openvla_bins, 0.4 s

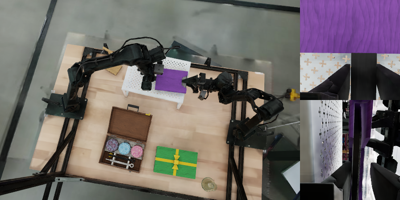R 171 -91 1022, -99 -11 3, 0 -27 -96, 16. L 13 -113 1023, 30 30 91, -13 95 -27, 20. Camera 1147, 0 -27 -96

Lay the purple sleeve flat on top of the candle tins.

150 132 128 126 129 131 56 128 128 128 128 128 128 0
